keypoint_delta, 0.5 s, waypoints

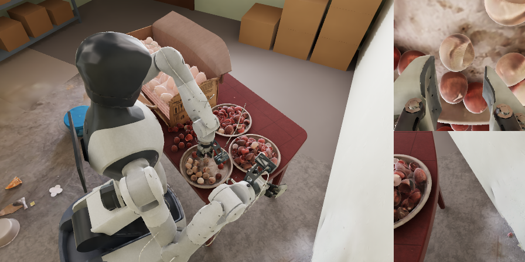R 279 836 518, 76 27 59, 60 3 -80, 126. L 41 1082 775, 0 100 1, -76 1 -64, 35. Camera 1123, 0 75 66, 100 0 0

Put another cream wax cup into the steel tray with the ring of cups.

L456398584490493423576493484
